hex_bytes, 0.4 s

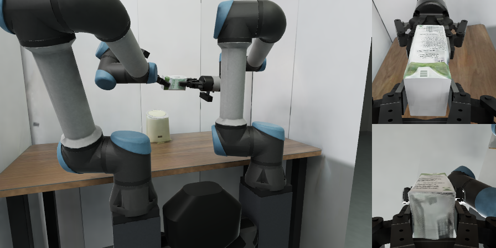R -26 13 1122, -91 -4 -40, 39 21 -90, 38. L -95 12 1094, 78 45 44, 39 21 -90, 40. Camera 330, 0 18 98, 100 0 0

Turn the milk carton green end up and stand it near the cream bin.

7F38047F77E98098010007FC7FD803800800800899
